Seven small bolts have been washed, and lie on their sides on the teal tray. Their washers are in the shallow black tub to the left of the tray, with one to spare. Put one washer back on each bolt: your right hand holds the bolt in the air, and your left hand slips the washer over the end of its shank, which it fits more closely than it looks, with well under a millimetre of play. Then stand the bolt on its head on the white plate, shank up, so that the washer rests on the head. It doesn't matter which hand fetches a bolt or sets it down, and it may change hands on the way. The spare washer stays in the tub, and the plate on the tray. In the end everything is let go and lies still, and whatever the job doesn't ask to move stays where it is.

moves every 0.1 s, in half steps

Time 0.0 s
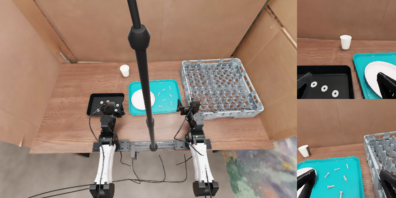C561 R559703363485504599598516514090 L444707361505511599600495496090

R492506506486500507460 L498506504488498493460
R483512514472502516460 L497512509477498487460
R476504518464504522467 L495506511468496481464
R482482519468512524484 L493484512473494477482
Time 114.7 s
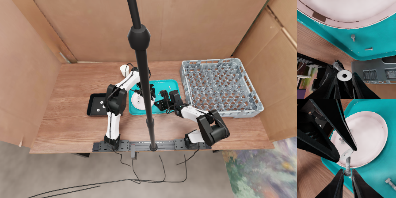C561 R510726366426555539567552553010 L508720372552580470548503588020

hold
hold
hold
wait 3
R501496504503500501491
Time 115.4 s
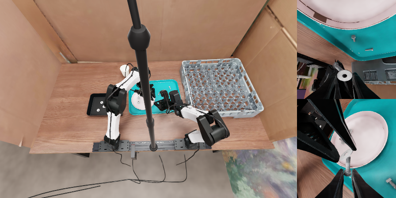C561 R509726366426554539567553552010 L508720372551580469548503588020

R499494506504500499491
R498496504514492496491
R499496506524486489491
R499498503530480484491
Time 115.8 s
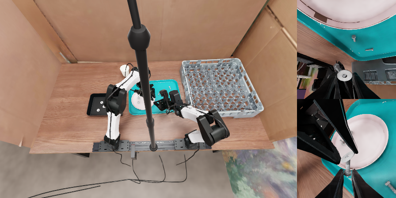C561 R509725367426553540566549557010 L508720372551580469548503588020

R501500502535476481491
R498500501537474480491
R497498499539472479491
R497498499539472479491
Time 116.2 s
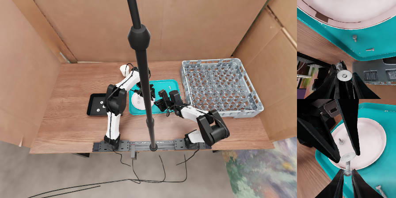C561 R510726367427554542564532570010 L508720372551580469548504588020

R497496499538470482491
R496496501537474483491
R496494501532476483491
R498494504530480484491
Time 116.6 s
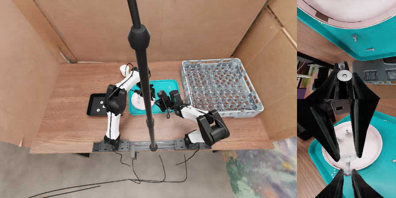C561 R511726368428554544559515579010 L508720372551580469548504588020

R499494510530484484491
R501494512528486484491
R502492513530486484491 L500500500
R502490518534486482491 L500500500
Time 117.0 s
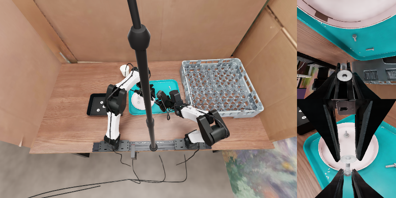C561 R511725370429553546555501584010 L508720372551580469548504588020

R500490514527490487491
R502494511518494490491
R501496509510496493491
R502498506507498496491
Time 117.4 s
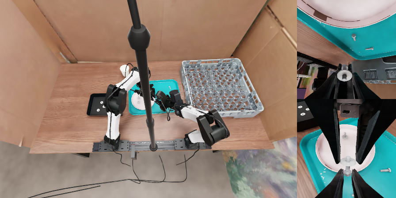C561 R511725370429552547552493585010 L508720372552580469548503588020

R500496507507498496491
R500496507505500497491
R500496507
R502496506
R502496506
R502496506
R500496507
R500496507
R502496506
R502496506
R502496506
R500496507
R502498506
